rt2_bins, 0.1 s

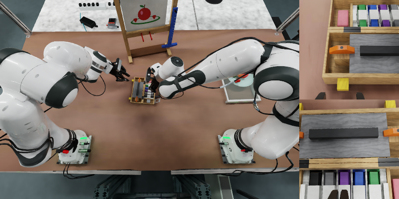R 362 23 70, 3 40 -92, 100 -9 0, 5. L 460 197 57, -6 -64 -77, -100 10 0, 37. Camera -58 18 928, 36 1 -93, 0 -100 -1

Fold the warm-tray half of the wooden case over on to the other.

0 128 128 126 128 128 128 238 128 128 128 128 128 128 152
